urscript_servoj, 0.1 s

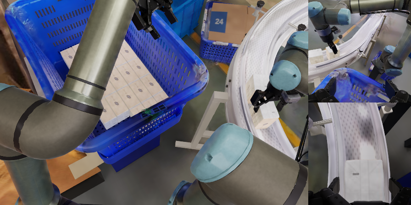R joints 55 -85 103 -98 -99 -40, 432 -415 188, -24 -2 -97, -12 99 1, 88. L joints 70 -67 42 -46 -136 -74, 502 -10 512, -46 -61 -65, -85 50 14, 87. Camera 13 4 987, 48 2 -88, 4 -100 0
servoj([0.9684, -1.4762, 1.7894, -1.7040, -1.7344, -0.6969]) # right
rq_move(0) # right
servoj([1.2298, -1.1684, 0.7374, -0.8034, -2.3818, -1.2889]) # left
rq_move(2) # left

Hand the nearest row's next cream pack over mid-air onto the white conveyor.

servoj([0.9688, -1.4857, 1.7698, -1.6763, -1.7349, -0.6963]) # right
rq_move(1) # right
rq_move(0) # left
